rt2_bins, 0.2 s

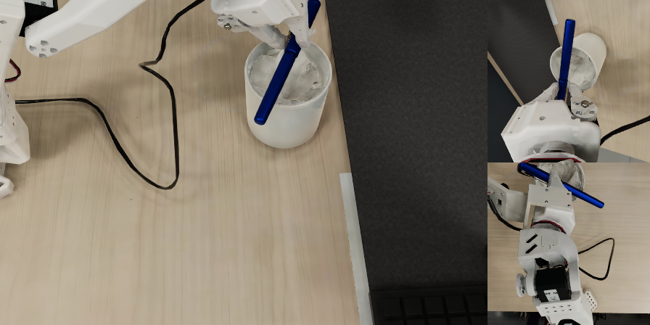R 300 51 120, 47 6 -88, -85 30 -43, 13. Camera 247 -282 528, 2 46 -89, 100 -6 0

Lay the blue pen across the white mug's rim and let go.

0 128 128 128 128 129 128 255
